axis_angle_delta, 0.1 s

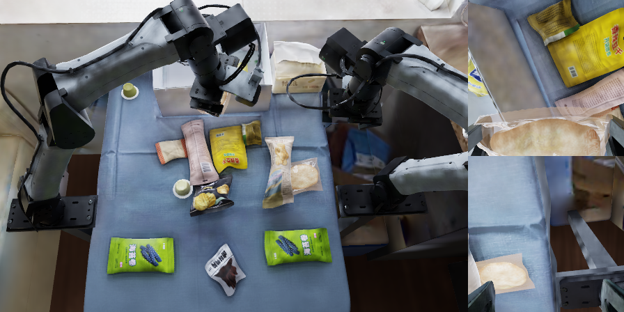R 145 -290 134, -1 -1 -100, -11 -99 1, 75. L 202 -17 173, 8 -18 -98, -93 34 -14, 80. Camera -225 -27 860, 38 -2 -92, -4 -100 0

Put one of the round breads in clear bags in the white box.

right position: -1.8 3.2 0.1; rotation: 0.22 -0.81 -0.54 0.1; gripper: 7.5
left position: 5.0 1.1 0.7; rotation: -0.16 0.06 0.99 28.8; gripper: 7.9
